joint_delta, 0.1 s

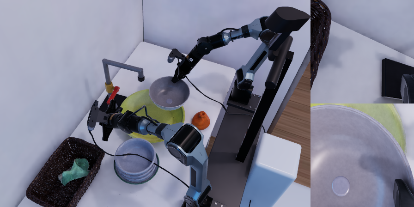R joints 22 75 -45 12 33 12, 286 -161 165, 42 30 -86, 9 -95 -28, 6. L joints -14 97 -64 -8 9 -30, 467 195 187, 75 -21 -63, 19 -84 50, 0. Camera -46 754 1186, 27 -57 -78, -90 -43 0

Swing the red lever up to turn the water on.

R500500500500500500494 L442505542533395492500
